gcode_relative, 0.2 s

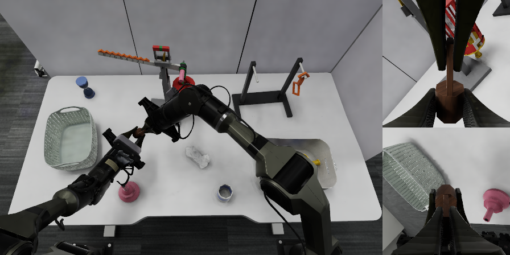R 335 138 207, 6 64 -77, -54 -63 -56, 4. L 335 171 170, 85 -40 -35, -53 -64 -56, 25. Camera -1 11 857, 46 0 -89, -1 -100 0

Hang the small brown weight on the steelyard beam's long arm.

T1 G91 G1 X0.0 Y0.0 Z0.0 A0.0 B0.0 C0.0 S30.2
T2 G91 G1 X0.0 Y0.0 Z0.0 A0.0 B0.0 C0.0 S0.2
